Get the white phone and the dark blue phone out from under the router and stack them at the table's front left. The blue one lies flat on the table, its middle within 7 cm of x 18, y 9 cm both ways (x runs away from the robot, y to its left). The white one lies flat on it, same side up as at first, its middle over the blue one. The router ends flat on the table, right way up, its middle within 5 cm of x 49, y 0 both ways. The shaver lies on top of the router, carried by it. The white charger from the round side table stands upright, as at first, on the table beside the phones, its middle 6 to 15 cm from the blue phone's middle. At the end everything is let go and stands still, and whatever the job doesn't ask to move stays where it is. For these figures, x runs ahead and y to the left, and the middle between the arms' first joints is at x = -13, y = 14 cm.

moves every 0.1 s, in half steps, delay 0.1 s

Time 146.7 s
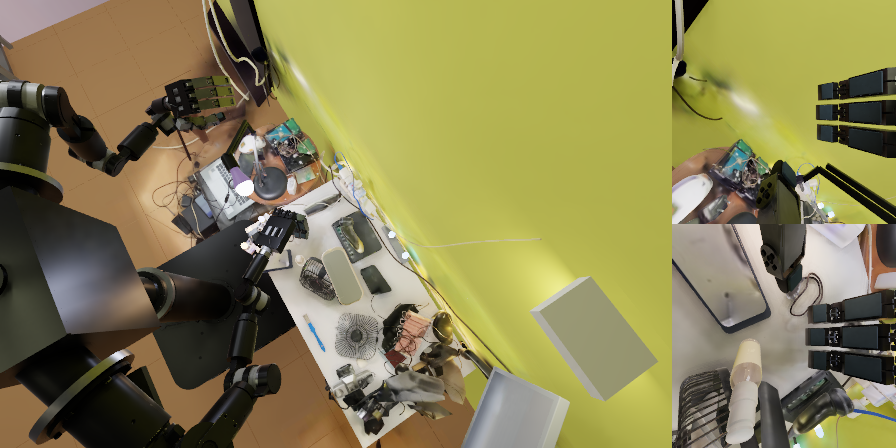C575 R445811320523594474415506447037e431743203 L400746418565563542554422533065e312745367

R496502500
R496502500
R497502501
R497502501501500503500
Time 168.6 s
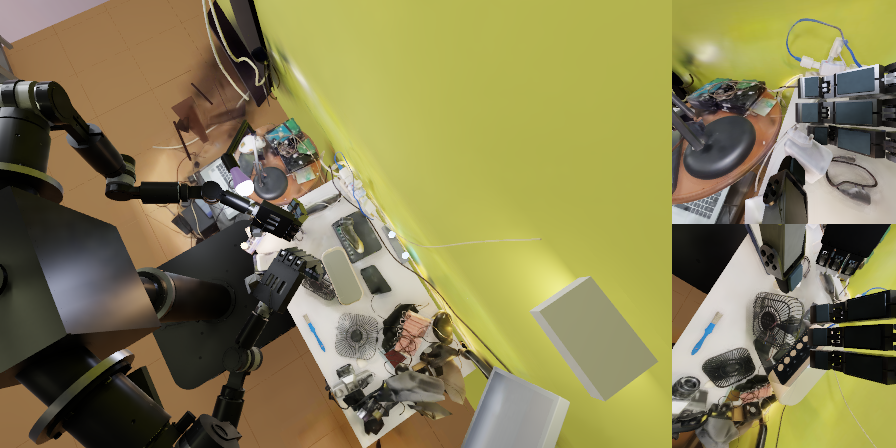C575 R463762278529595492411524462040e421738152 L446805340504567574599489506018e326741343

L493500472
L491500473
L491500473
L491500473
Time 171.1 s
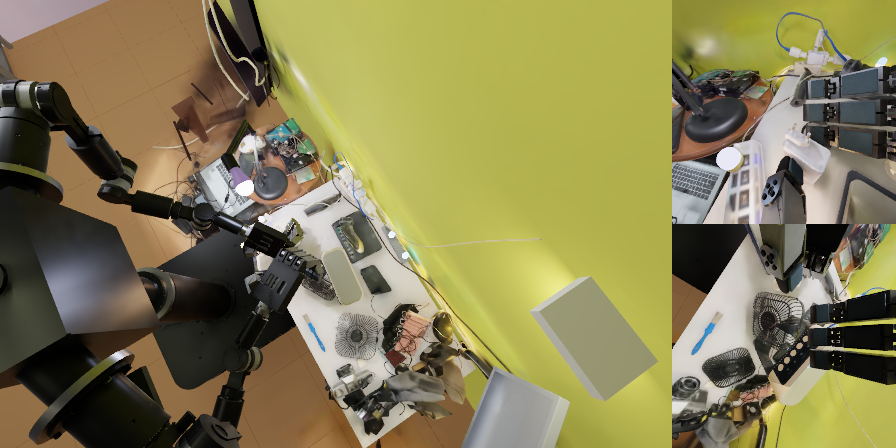C575 R463762278529595492411524462040e421738152 L440810324504568574599488506034e322740341

hold
hold
L498500499500500500509
L496500500500500500510
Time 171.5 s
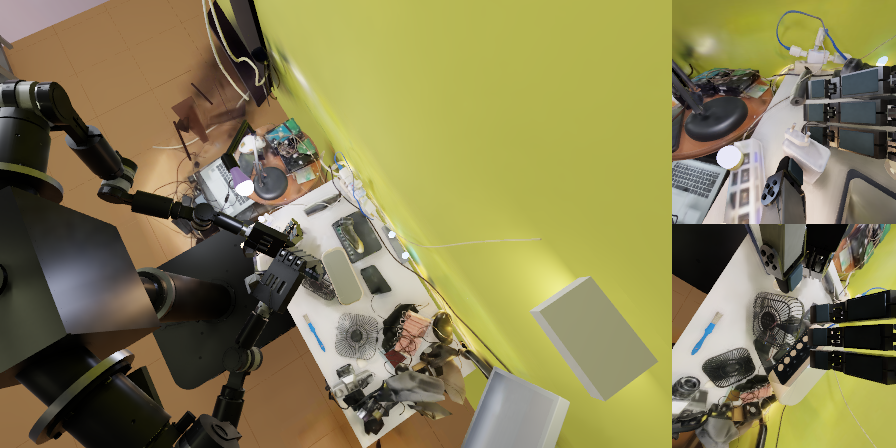C575 R463762278529595492411524462040e421738152 L440810324504567574599488505041e322740341

L494500501500500500511
L494498501500500500508
L496486500
L497476501
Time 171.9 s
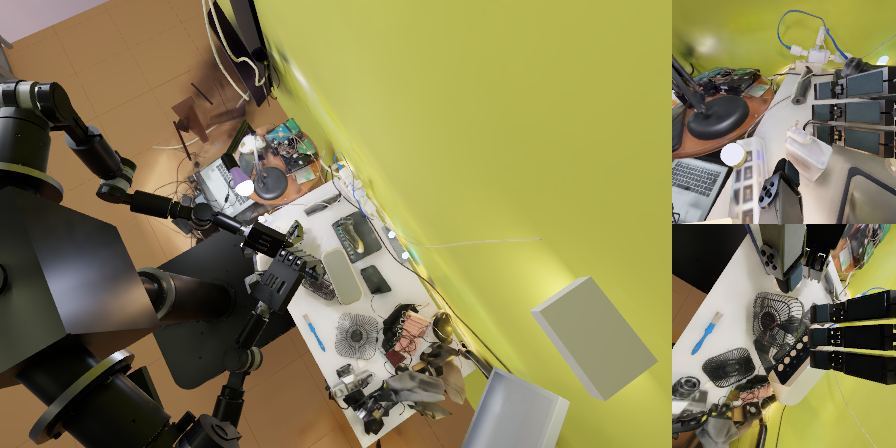C575 R463762278529595492411524462040e421738152 L439809323503569573599489506051e321740340

L501472503e490494475
L501484503e494494475
L498484499
L500476500
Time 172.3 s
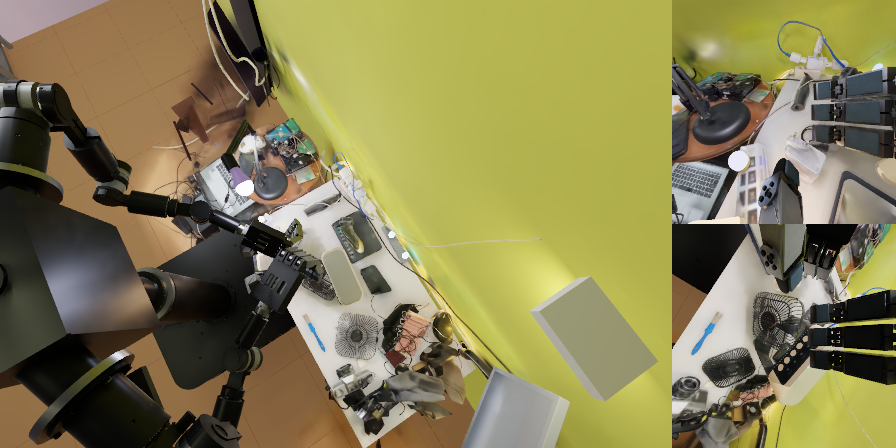C575 R463762278529595492411524462040e421738152 L439804324504568574599488505051e319739338

L499474502
L498472499
L500472500
L500474500
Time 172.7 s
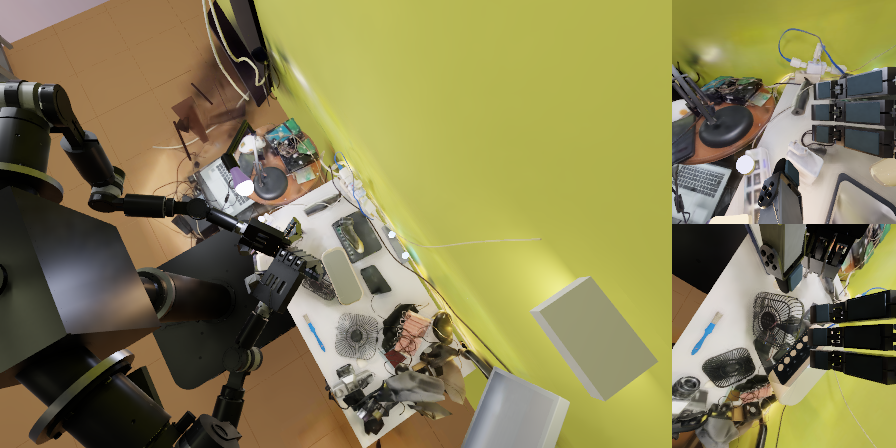C575 R463762278529595492411524462040e421738152 L439798323504568574599488505051e318738333

L500478500e498498496
L498478499500500500505e496500502
L501476503503500499505
L500488500
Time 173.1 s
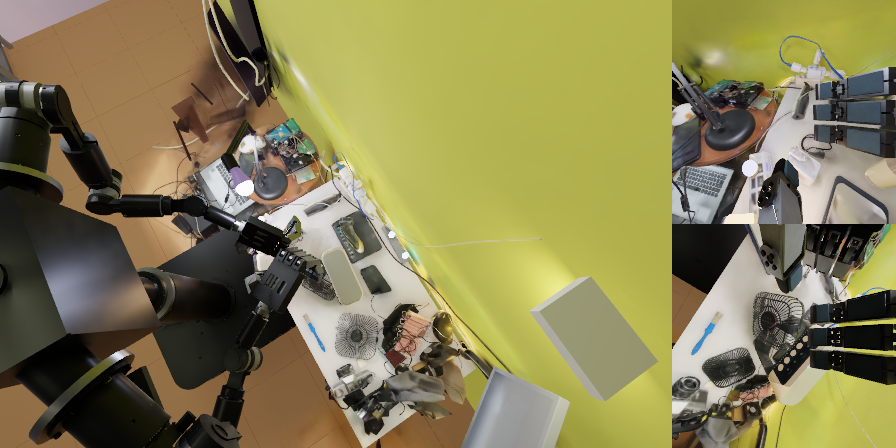C575 R463762278529595492411524462040e421738152 L439793324504567574599488505056e317737331

hold
hold
hold
hold
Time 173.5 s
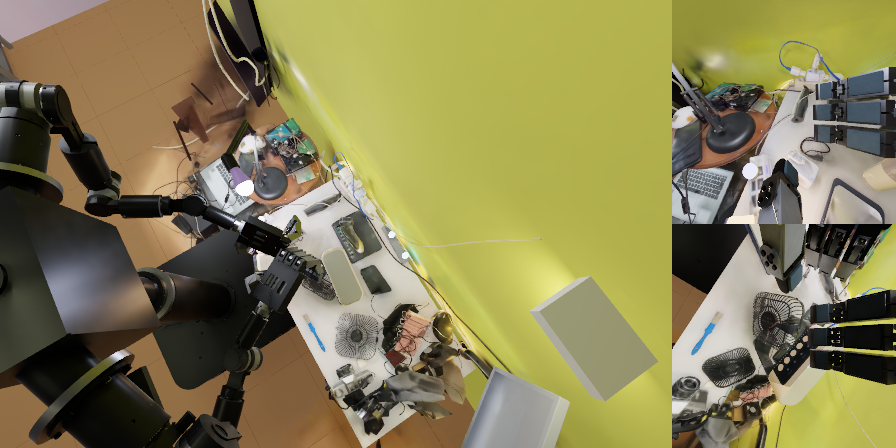C575 R463762278529595492411524462040e421738152 L439792324504567574599488505056e317736330

hold
hold
hold
hold
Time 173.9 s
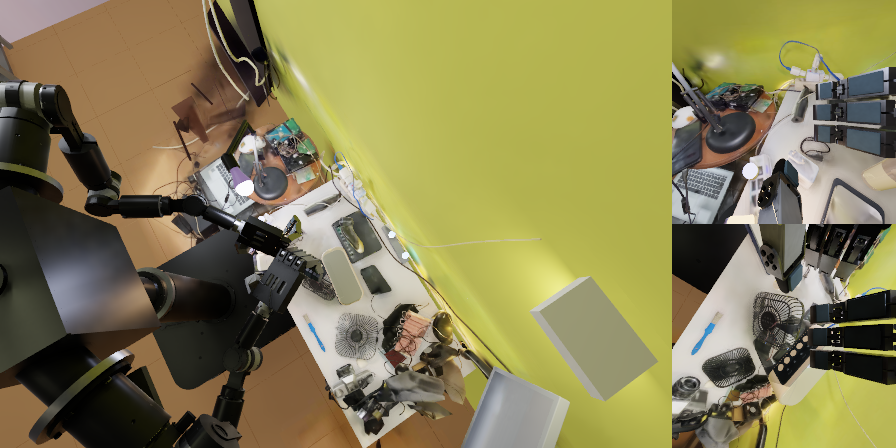C575 R463762278529595492411524462040e421738152 L439792324504567574599488505056e317736330

hold
hold
hold
hold
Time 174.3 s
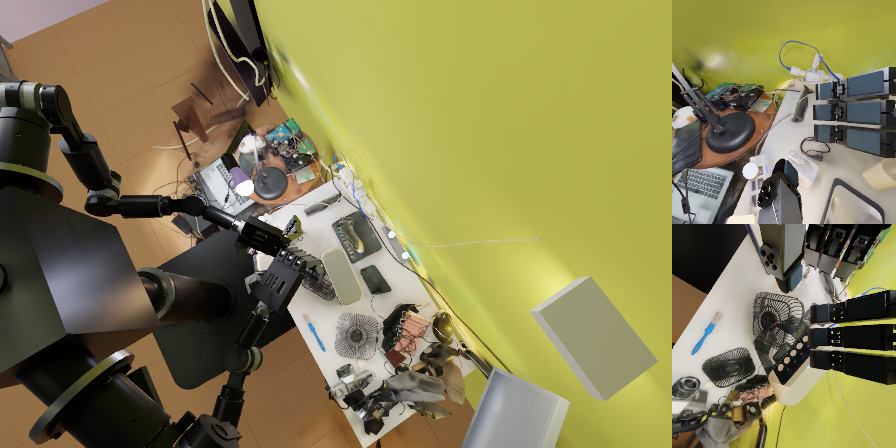C575 R463762278529595492411524462040e421738152 L439792324504567574599488505056e317736330

hold
hold
hold
hold
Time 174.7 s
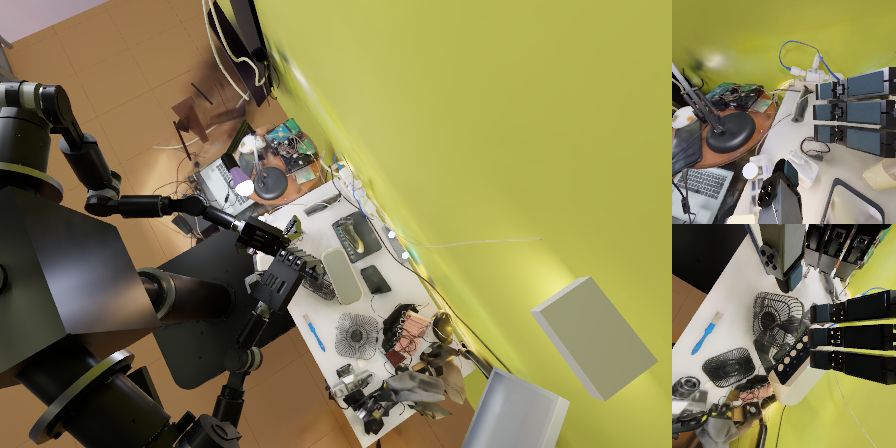C575 R463762278529595492411524462040e421738152 L439792324504567574599488505056e317736330

done
